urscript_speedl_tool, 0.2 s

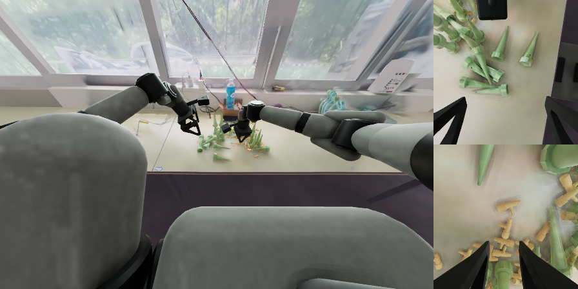R 131 461 496, 0 100 0, -21 0 98, 32. L -85 330 435, 46 88 9, 18 0 -98, 89. Base. Camera 501, 0 71 70, 100 0 0

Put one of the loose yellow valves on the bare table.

speedl(in_tool([-0.006, -0.022, 0.066, 0.05, -0.03, 0.00]), a=5) # right
rq_move(163) # right
speedl(in_tool([0.000, 0.000, 0.000, 0.00, 0.00, 0.00]), a=5) # left
rq_move(2) # left
set_base([0.000, 0.000, 0.00])
